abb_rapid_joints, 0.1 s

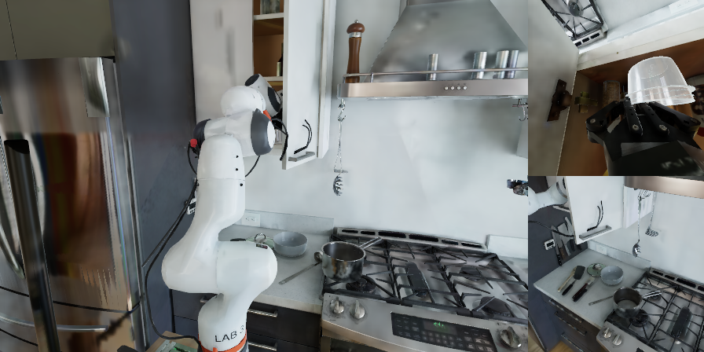R joints 22 17 -16 -72 -25 136 39, 812 69 618, 75 -26 -60, 33 95 0, 10. Camera -510 -303 713, 91 35 -23, 36 -93 0
MoveAbsJ [22.2,17.0,-16.1,-72.1,-25.5,136.1,38.5], vmax, fine, tool0;
g_MoveTo 10.2;

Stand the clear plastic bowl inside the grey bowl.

MoveAbsJ [22.8,15.9,-16.2,-72.3,-26.2,134.5,38.9], vmax, fine, tool0;
g_MoveTo 0.0;
